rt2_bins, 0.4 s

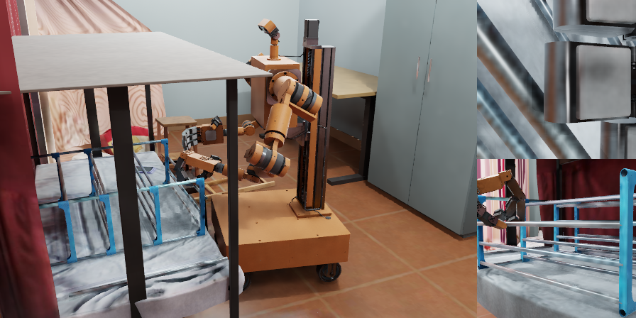R 321 -323 216, -5 99 12, -59 -12 80, 114, tips -130 -31 146, -226 -161 109, -204 -194 105, -175 -219 94. L 463 235 156, 17 2 -99, 91 38 16, 0, tips -139 68 118, -121 91 110, -67 84 91, -45 108 82. Base. Camera 586 2128 964, -17 -92 -34, -98 18 0

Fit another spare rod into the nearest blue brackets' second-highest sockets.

0 128 128 128 128 128 128 1 128 128 128 128 128 128 128 128 128 128 128 128 132 127 129 128 128 126 255 128 128 128 128 128 128 128 128 128 128 128 128 128 128 128
